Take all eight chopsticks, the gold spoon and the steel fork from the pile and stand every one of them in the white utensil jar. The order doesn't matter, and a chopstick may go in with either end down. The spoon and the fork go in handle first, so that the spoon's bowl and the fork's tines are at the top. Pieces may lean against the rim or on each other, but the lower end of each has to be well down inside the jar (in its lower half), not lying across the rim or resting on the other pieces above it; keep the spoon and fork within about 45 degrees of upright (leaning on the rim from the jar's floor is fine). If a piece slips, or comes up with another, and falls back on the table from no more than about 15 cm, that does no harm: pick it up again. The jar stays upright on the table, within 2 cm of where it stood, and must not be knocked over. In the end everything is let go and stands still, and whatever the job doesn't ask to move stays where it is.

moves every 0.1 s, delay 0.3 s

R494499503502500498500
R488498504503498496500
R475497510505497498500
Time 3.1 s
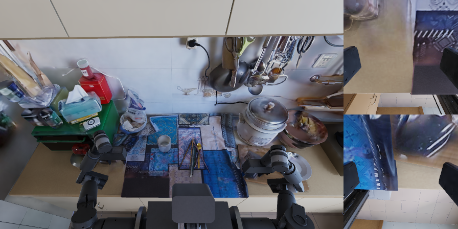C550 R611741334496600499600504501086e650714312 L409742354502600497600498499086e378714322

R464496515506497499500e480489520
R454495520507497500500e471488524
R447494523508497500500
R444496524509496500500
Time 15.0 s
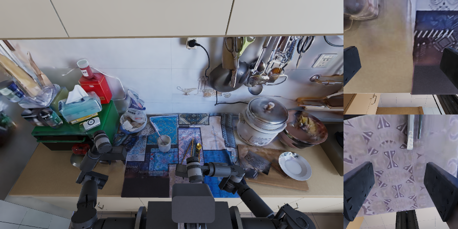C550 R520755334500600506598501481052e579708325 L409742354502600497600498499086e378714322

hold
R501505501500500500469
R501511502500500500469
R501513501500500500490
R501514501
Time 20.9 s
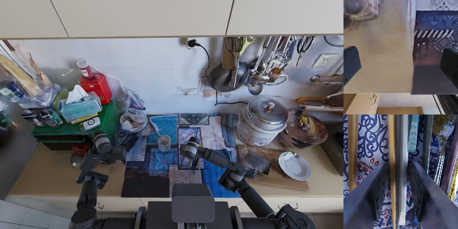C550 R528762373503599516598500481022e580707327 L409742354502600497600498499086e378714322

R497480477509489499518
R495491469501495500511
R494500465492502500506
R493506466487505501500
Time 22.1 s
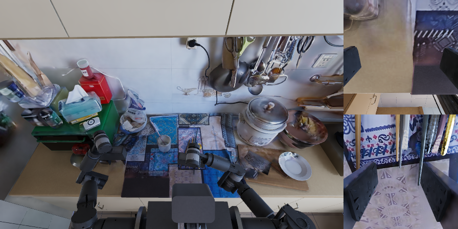C550 R523755352501600507599500484045e579708326 L409742354502600497600498499086e378714322

R498511502500500500468
R499513501500500500489
R500514501
R500512500
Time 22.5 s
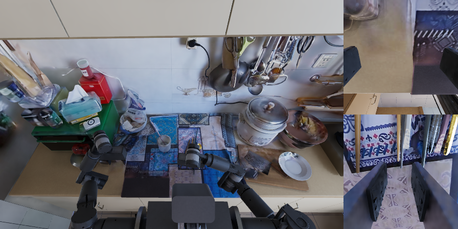C550 R523756352500600507599501483020e579708326 L409742354502600497600498499086e378714322

R500509500
R500505500
hold
R501500504
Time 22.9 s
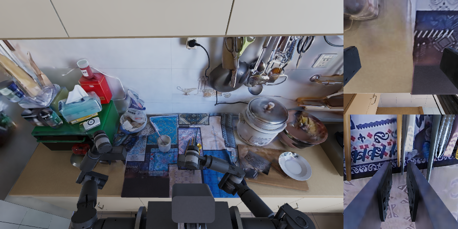C550 R523762352501600507599501483014e580711325 L409742354502600497600498499086e378714322

R502500507501500500500
R503499513503500500500
R503499520504500499500
R504499524505500499500
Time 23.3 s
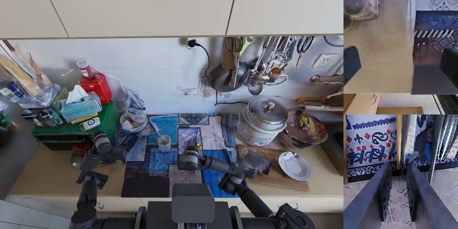C550 R523763353501600507599501483014e580711325 L409742354502600497600498499086e378714322

R505499526505500499500
R505500527505500499500
R505499526505500499500
R505499524505500499500
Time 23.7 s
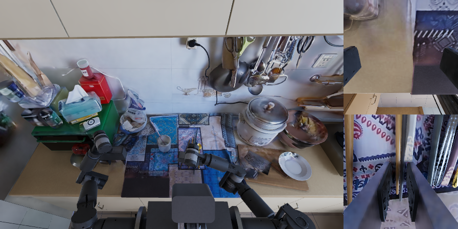C550 R525763362502599513599500483014e581709326 L409742354502600497600498499086e378714322

R504499522505500500500
R503499516503500500500
R502500510
R500500504
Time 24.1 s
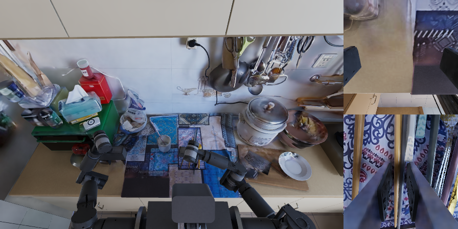C550 R526763372503598520599501483014e581707327 L409742354502600497600498499086e378714322

hold
R500501498
R499502495
R499502494499500500500
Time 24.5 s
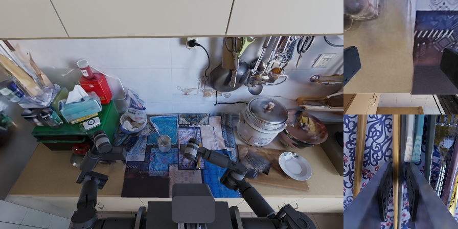C550 R528763376503598522599501483014e581706327 L409742354502600497600498499086e378714322

R499502494498500500500
R499502496e497505497
Re498505497
hold
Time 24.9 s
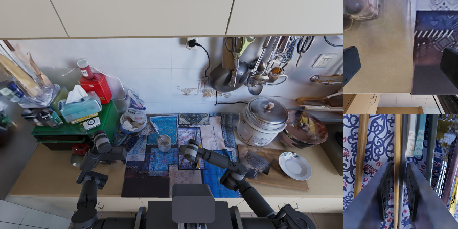C550 R527762375503598522599500484014e581706327 L409742354502600497600498499086e378714322

hold
hold
R500500500500500500486
R500500500500500500486
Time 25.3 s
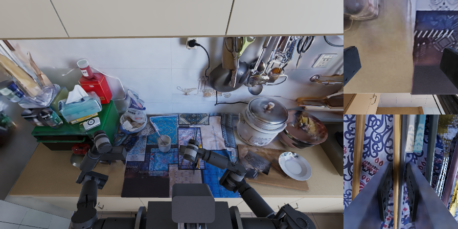C550 R527763374503598521599500483014e581708326 L409742354502600497600498499086e378714322

R500500500500500500491
R500500500500500500491
R500500500500500500491
hold
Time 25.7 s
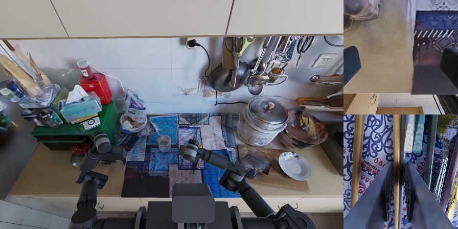C550 R527763374503598521599500483010e581708326 L409742354502600497600498499086e378714322

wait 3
R500494500501500500491
R500488500503500500491
R498476501507495499491
R496467503511490498491
R492464505514486499491
R489463506516482500491
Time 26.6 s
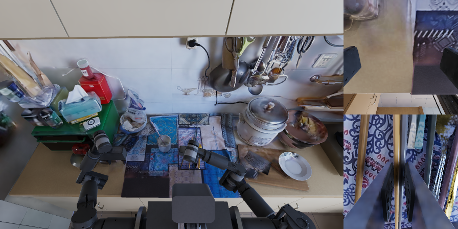C550 R527760373503597523599500485010e581707327 L409742354502600497600498499086e378714322

R484465508518481501491
R479466510518482502491
R475469511518483504491
R470470511518483505491
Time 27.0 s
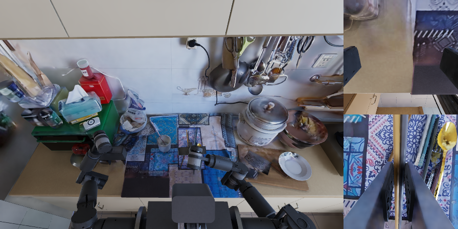C550 R522744375496590544600501509010e584706328 L409742354502600497600498499086e378714322

R467471513518483506491e505513496
R465472514519484508491e504519494
R464474514518485510491
R464473514517484510491
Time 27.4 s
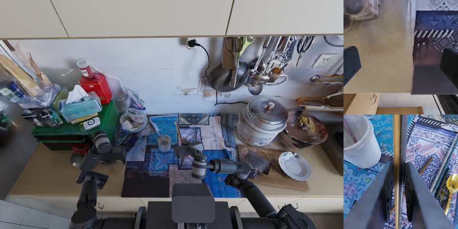C550 R510730380476573564594500535010e587707329 L409742354502600497600498499086e378714322

R460475517517484511491
R457478519516485512491e502519491
R462488519513490510491e492519489
R465494519510494509491
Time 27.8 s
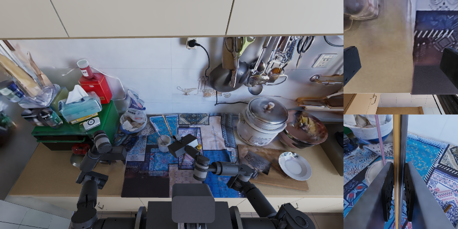C550 R494717387450549572582500557010e591713327 L409742354502600497600498499086e378714322

R475499513506496505491
R485501507503498503491
R493500503
R498499501
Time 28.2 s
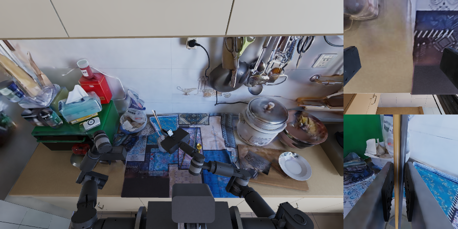C550 R479713395435528571574499568010e589718324 L409742354502600497600498499086e378714322

hold
R500500500
hold
hold
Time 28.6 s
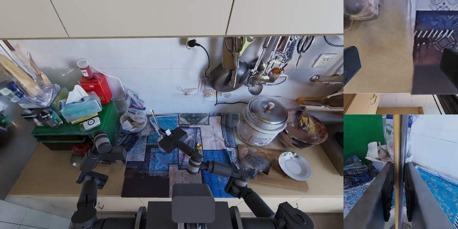C550 R476713397434525571573499568010e588719323 L409742354502600497600498499086e378714322

R500507499
R500514499
R502525499
R502533498
R502537498
R502537498
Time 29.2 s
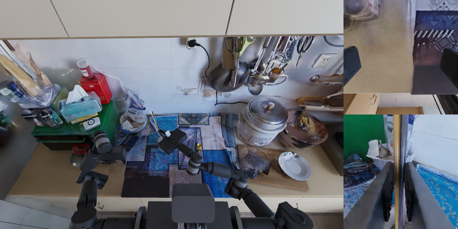C550 R476717396433525570573500569010e588721322 L409742354502600497600498499086e378714322

R502529498
R501520498e505503499
R501510499500500500516e504498503
R501502501501500499516
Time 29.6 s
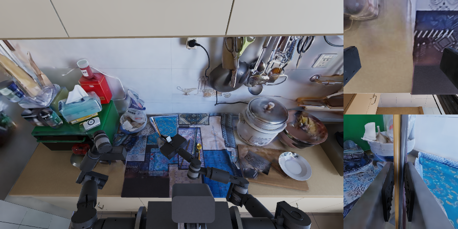C550 R477732395434525570573500569010e589729317 L409742354502600497600498499086e378714322

R500500500500500500507
hold
hold
hold
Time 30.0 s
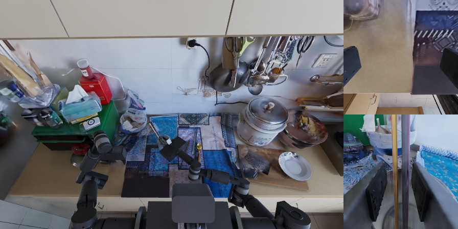C550 R477736394434526570573500569025e590730316 L409742354502600497600498499086e378714322

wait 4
R505498496499501499500
R509496491498501498500
R520494483495503495500
R530492477493505493500
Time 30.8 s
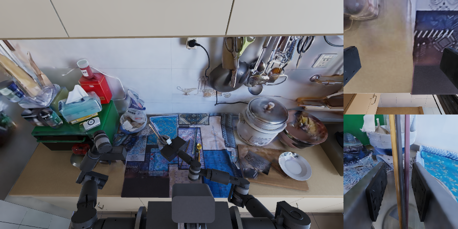C550 R477736394434526570573500569025e591730317 L409742354502600497600498499086e378714322

R539498485491511493509
R545503495490516492509
R547509509489519493508e494489507
R547515520488522493506e490487507
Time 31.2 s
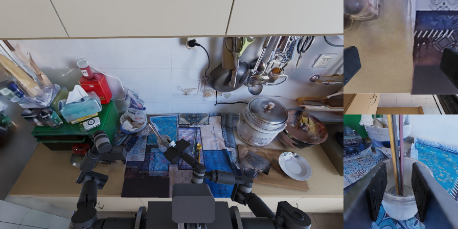C550 R487734387441537572577499563028e594728319 L409742354502600497600498499086e378714322

R546516523488523494507
R546516524488524496506
R546516524487524497508
R546516524487523498506
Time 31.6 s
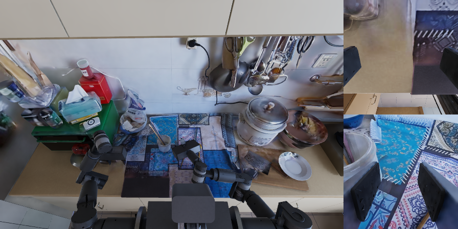C550 R508739392470555578593499537041e592724321 L409742354502600497600498499086e378714322

R543515522488522500507
R541514521488521501505
R527515515488515501500
R515516510489510501500
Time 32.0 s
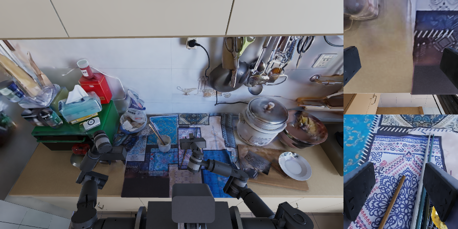C550 R528746402499570572600499502052e586718323 L409742354502600497600498499086e378714322

R503514504491505502500
R497512501492501502500e494485503
R498506500496500501500e498490503
hold
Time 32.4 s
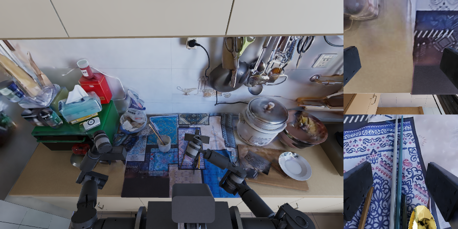C550 R539753408512581557598499481055e582711325 L409742354502600497600498499086e378714322

hold
hold
hold
R500506499500500500471
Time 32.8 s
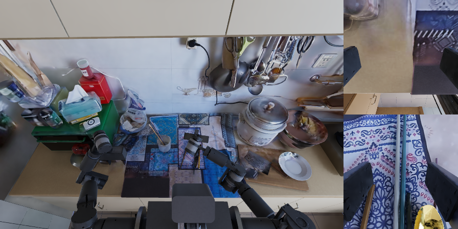C550 R538755408510584553598500481055e580708326 L409742354502600497600498499086e378714322

R500511500500501500471
R501514500500501500489
R500514500
R500512500
R500509500
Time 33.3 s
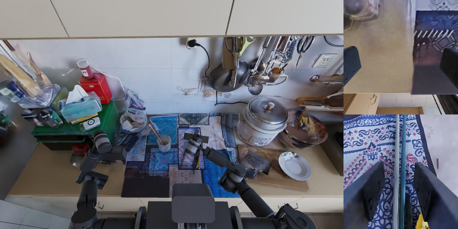C550 R538757408511584553598500480028e580709326 L409742354502600497600498499086e378714322

R500504500
hold
hold
hold
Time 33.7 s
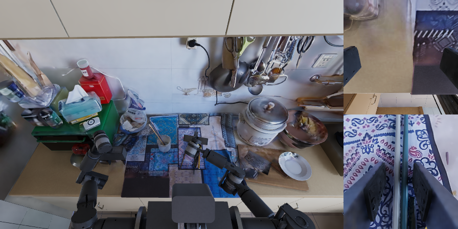C550 R538761408510584553598500481027e580711325 L409742354502600497600498499086e378714322

hold
R500500500500500500473
R500500500500500500473
R500500500500500500489
R500500500500500500489
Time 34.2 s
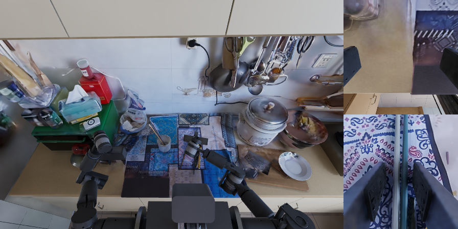C550 R538762408510584553598500480019e580711325 L409742354502600497600498499086e378714322

R500500500500500500489
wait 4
R500495500501500499490
R500489500503500499490
R497476500507495499490
R495467500510491498490
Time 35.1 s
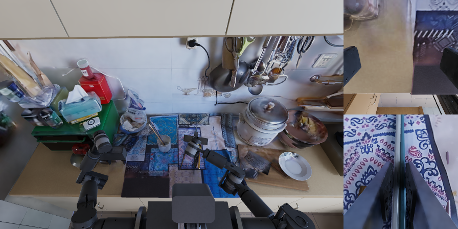C550 R538761408511584553598500480012e581711325 L409742354502600497600498499086e378714322

R489463498513485499490
R486461496515481499490
R481464495515481500490
R475464494516481502490
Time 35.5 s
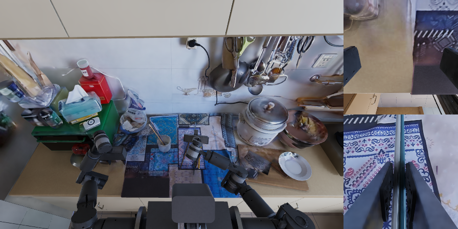C550 R535750408506577564600500490012e585713326 L409742354502600497600498499086e378714322

R466466491517481503490
R460468489517482504490
R455469487517482506490
R452469487518482507490
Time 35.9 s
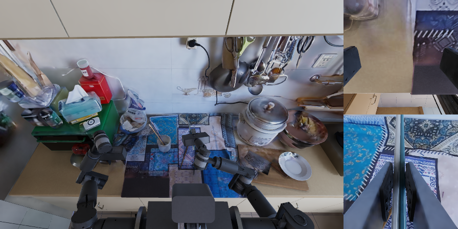C550 R525734406484559579598500520012e595718326 L409742354502600497600498499086e378714322

R451469486517483508490e500514491
R452469486516483509490e497514491
R450474490515484510490
R448477495515485511490
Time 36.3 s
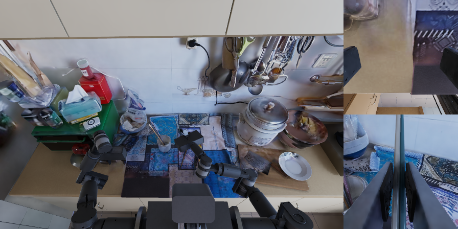C550 R505720400457534584589500545012e598722324 L409742354502600497600498499086e378714322

R455487505512489509490
R461494511510493507490
R475497509506497504490
R483500505503498502490
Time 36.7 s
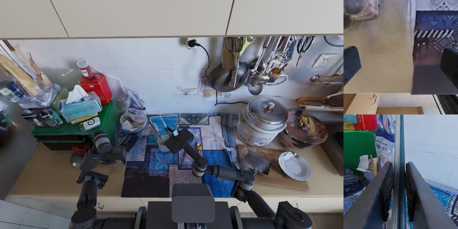C550 R484709398436507576576500564012e595726320 L409742354502600497600498499086e378714322

R494501505
Re501497503
Re503497503
hold
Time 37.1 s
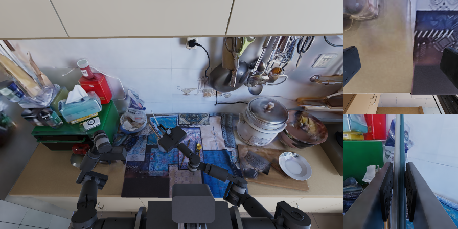C550 R474709402432498573573499568012e586728317 L409742354502600497600498499086e378714322

hold
hold
hold
hold
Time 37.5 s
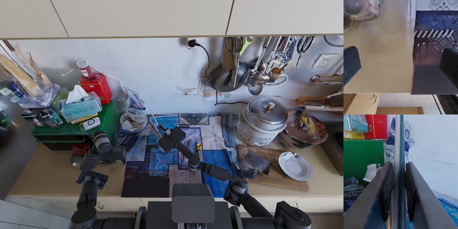C550 R474709401432498573573500568012e586728317 L409742354502600497600498499086e378714322

R500507499
R500514499
R502526499
R502534498
R502538497e504510492
R501536497e507503499
R501527498
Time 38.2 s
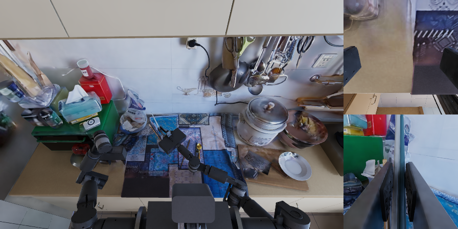C550 R475716401432497573573499568012e586731314 L409742354502600497600498499086e378714322

R501518498
R500510499501500500516
R500502500501500500516e502497504
R500500500500500500506
